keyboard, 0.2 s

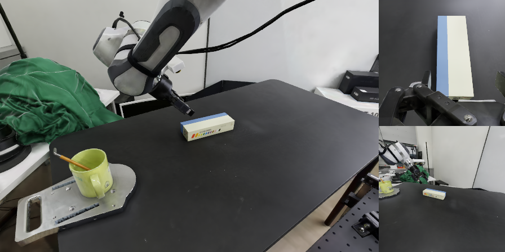R 0 346 630, 65 70 29, 42 0 -91, 88. Camera 471, 1 56 83, 100 -2 0

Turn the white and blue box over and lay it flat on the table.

-
